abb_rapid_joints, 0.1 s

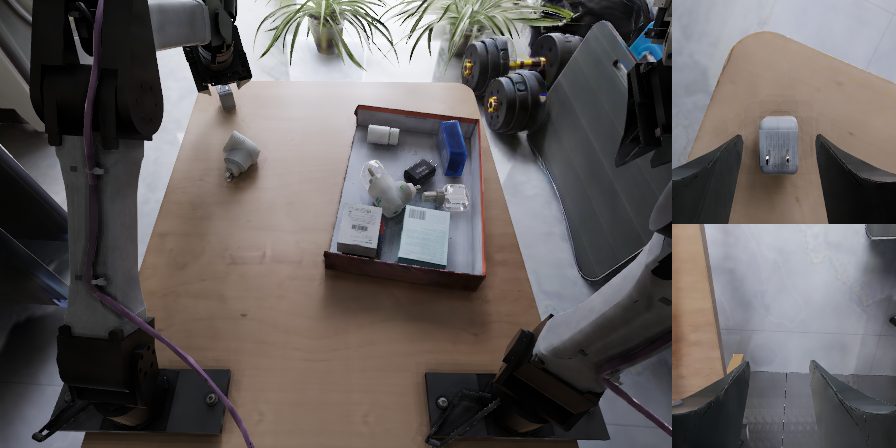R joints -36 89 83 -63 -14 -34, 273 -402 171, 40 0 -92, 0 -100 0, 44. L joints -5 135 109 -23 -19 -20, 585 226 47, 64 28 -71, 39 -92 -1, 55. Camera -107 -14 547, 58 1 -82, 1 -100 0
T_ROB_R: MoveAbsJ [-36.1,89.5,82.5,-63.5,-14.1,-33.8], vmax, fine, tool0;
T_ROB_R: g_MoveTo 44.1;
T_ROB_L: MoveAbsJ [-4.9,135.1,108.6,-22.6,-19.5,-20.1], vmax, fine, tool0;
T_ROB_L: g_MoveTo 54.6;

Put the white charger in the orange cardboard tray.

T_ROB_R: g_MoveTo 44.9;
T_ROB_L: MoveAbsJ [-4.5,135.8,105.4,-21.2,-18.6,-20.2], vmax, fine, tool0;
T_ROB_L: g_MoveTo 53.6;
